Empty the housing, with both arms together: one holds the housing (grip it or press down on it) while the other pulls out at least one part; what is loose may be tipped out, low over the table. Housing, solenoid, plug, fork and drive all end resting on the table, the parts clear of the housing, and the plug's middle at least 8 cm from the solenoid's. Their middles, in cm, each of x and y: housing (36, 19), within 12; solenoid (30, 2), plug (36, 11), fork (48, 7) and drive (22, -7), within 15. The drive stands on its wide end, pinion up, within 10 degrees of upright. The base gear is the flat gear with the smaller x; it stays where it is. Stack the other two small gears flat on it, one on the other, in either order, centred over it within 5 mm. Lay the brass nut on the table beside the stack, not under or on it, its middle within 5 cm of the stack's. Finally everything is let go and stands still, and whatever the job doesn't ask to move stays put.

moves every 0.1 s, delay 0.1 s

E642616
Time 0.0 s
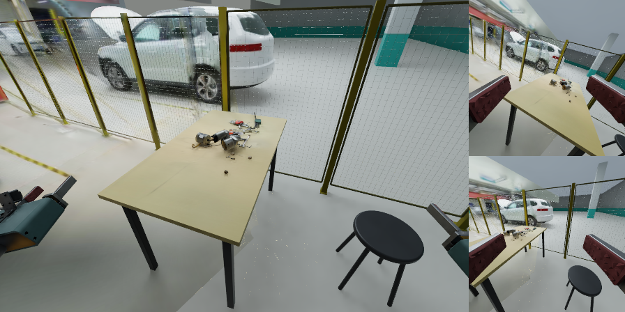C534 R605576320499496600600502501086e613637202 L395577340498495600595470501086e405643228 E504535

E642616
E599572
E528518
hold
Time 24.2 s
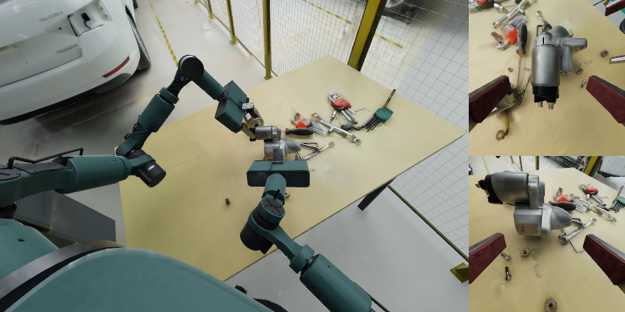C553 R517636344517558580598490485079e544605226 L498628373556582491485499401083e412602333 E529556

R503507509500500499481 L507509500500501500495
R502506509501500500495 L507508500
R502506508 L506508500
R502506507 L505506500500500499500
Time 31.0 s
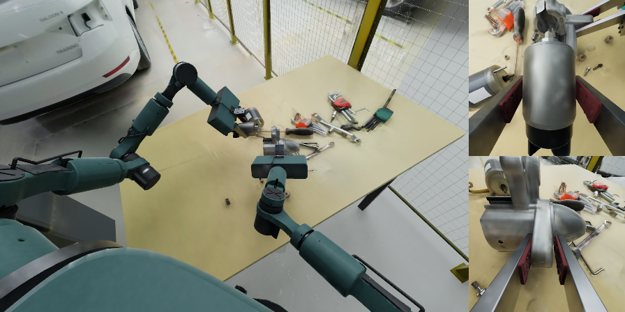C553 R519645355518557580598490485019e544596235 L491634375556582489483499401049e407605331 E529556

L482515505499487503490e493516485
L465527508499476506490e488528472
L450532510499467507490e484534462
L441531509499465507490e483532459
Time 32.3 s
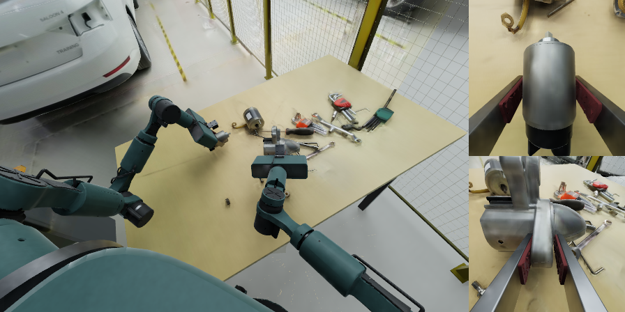C553 R520645355518557580598491484019e544596235 L462649380541588522547500412049e398622310 E529556

L499515500
L500511500
L500507500
L500505500
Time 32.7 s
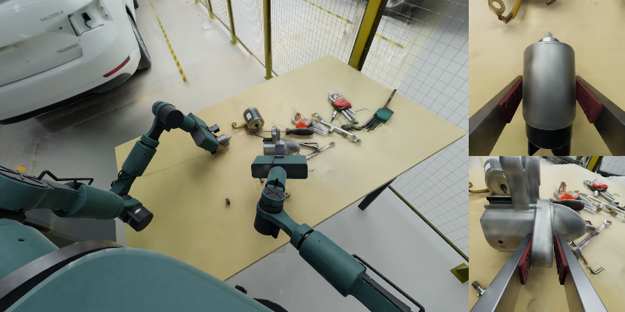C553 R520645355518557580598491484019e544596235 L462655380542588521547499412049e397623308 E529556

L500503500500500501518
L500500500500500500518
L500499500500500500513
hold
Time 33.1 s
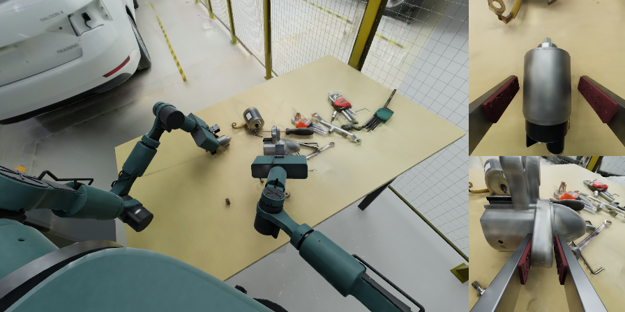C553 R520645355518557580598491484019e544596235 L462655381542588522547500412066e398623308 E529556

hold
hold
L500495500
L500488500
L501485500
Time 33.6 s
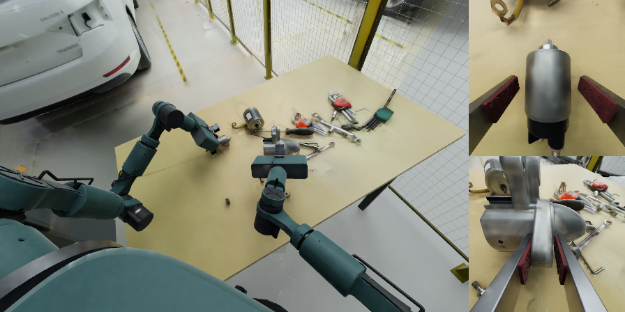C553 R520645355518557580598491484019e544596235 L462654381542588522547500412066e398623308 E529556

L501486500
L501486500
L500486500
L500490500
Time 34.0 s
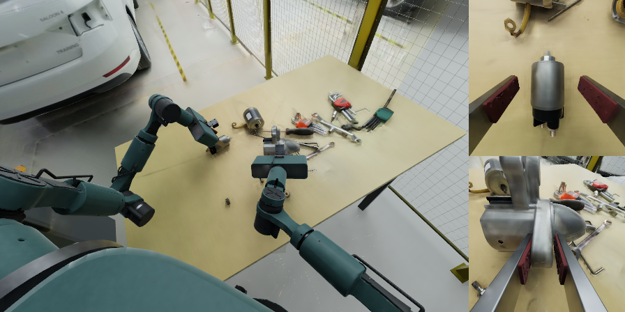C553 R520645355518557580598491484019e544596235 L462647381541588522548500412066e399621311 E529556

L502490500500500500465
L503488500500500500465
L503487500500500500480
L503486500500500500495
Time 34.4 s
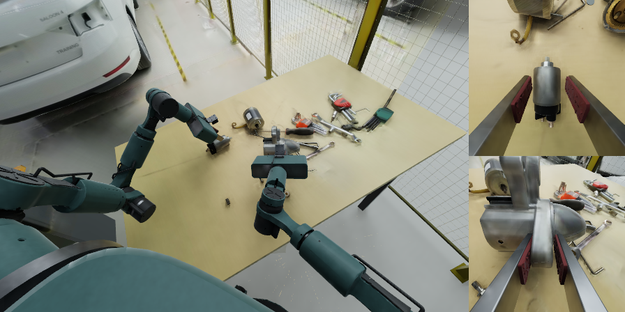C553 R520645355518557580598491484019e544596235 L463643381541588522548500412036e400620313 E529556

L503486500
L503486500
L502490499
L501496500
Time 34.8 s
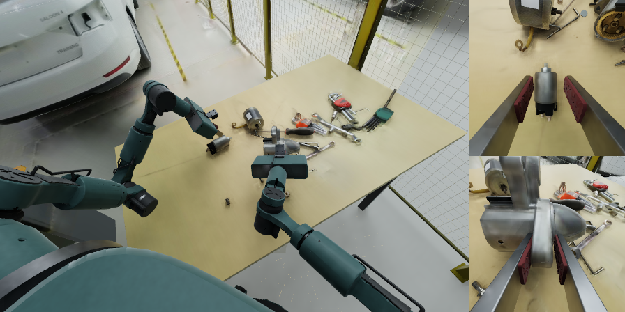C553 R520645355518557580598491484019e544596235 L464637381541588522548500412033e401618316 E529556

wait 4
L501501500e501500501
L502503502499502500500e503498503
L505506505497504500500e507495507
L509508507496505501500e511493510
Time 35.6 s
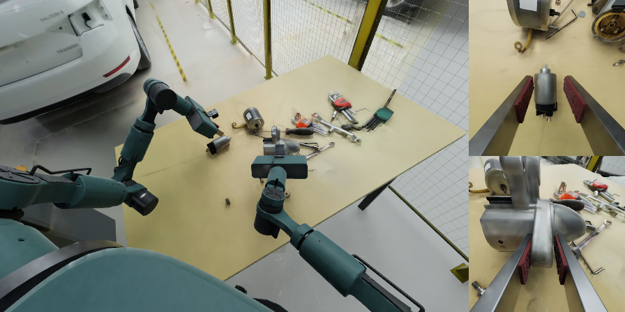C553 R520645355518557580598491484019e544596235 L465637381542589520545499411033e402617317 E529556

L511510508495506500500e514491512
L513510508493508499500e516489513
L516509508492509498500e518486516
L519508506492510497500e519484516
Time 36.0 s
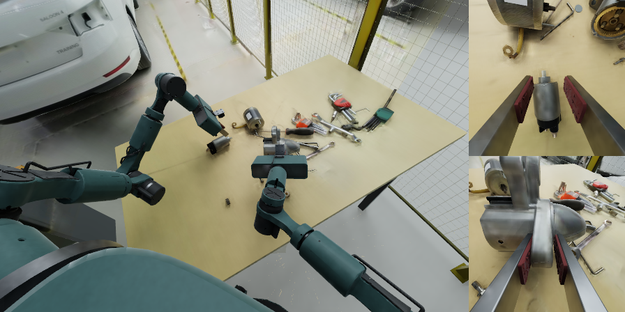C553 R520645355518557580598491484019e544596235 L470642384543590507535490407033e408613322 E529556

L521507503492510496500e520482516
L523504501492510495500e521480516
L525501498491511494500e522478516
L526498495491512493500e521476516
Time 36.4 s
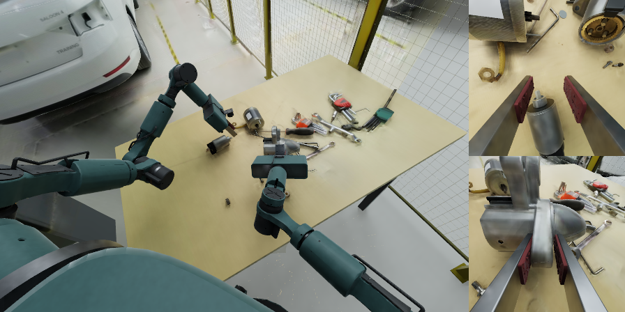C553 R520645355518557580598491484019e544596235 L477645385547588491521478405033e416607328 E529556

L527495492492511491500e520476514
L527492490492510491500e519476512
L526491488492510491500e517475512
L524489488493508491500e516477510
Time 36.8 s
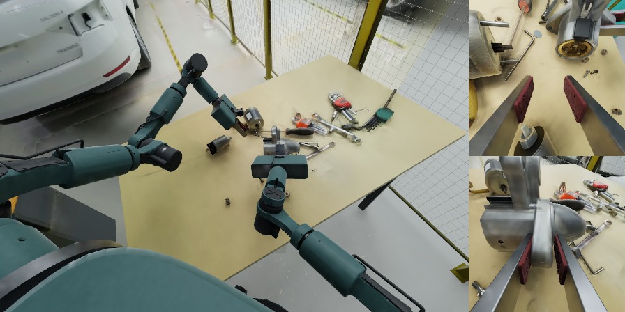C553 R520645355518557580598491484019e544596235 L490644380555577468499463407033e425595335 E529556

L521488488495507491500e514481507
L519489488496507492500e511483506
L516490489496505494500e509484505
L510493492497503496500e507490503
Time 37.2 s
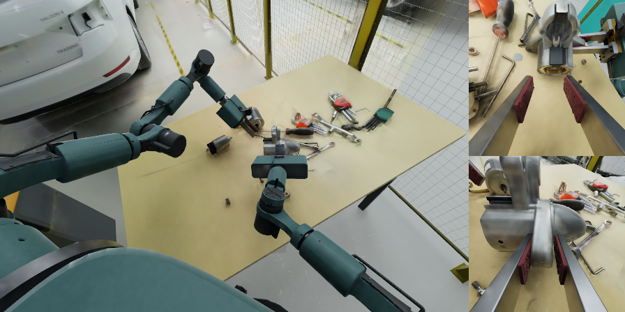C553 R520645355518557580598491484019e544596235 L497640376560568457485457411033e430587338 E529556

L506496495498502497500e504494501
L502498498e501497501
hold
hold
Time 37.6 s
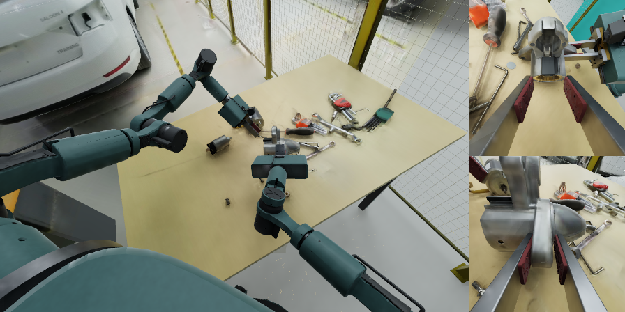C553 R520645355518557580598491484019e544596235 L500637373561563453480454413033e432584339 E529556

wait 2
L506506496e503508495
L517518488500499501500e508519488
L519519485e508523485
L509510491e504514491
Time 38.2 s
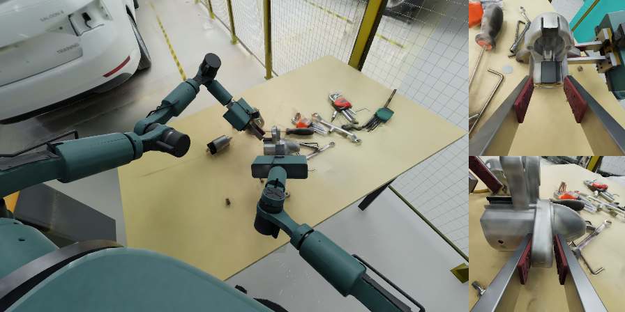C553 R520645355518557580598491484019e544596235 L504640371562563453481454413033e434587337 E529556

L502503497e500507496
L500500500e500505497
Le500505497
Le500505497
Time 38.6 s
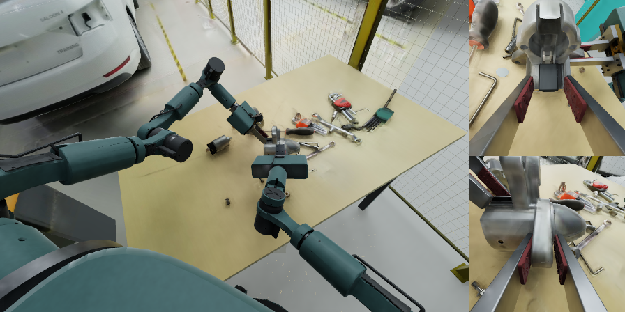C553 R520645355518557580598491484019e544596235 L507642369562563453481455413032e435589335 E529556

Le499505498
Le499505498
Le500504497
Le500505497
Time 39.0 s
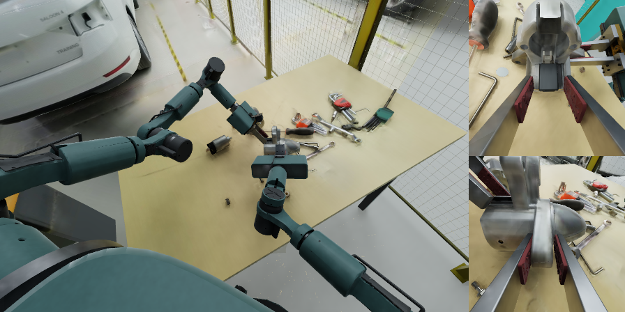C553 R520645355518557580598491484019e544596235 L507642369562564453481455413032e435589335 E529556

Le499505498
Le499505497
L500500500500499500468e499505498
L500500500500499500468e499505498
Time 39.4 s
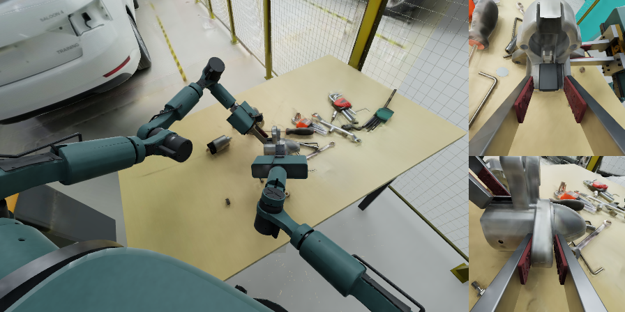C553 R520645355518557580598490484019e544596235 L507642369562563454481455413026e435589335 E529556

L500501500500500500481
L500501500500500500482
L500500500500500500482
L494501500
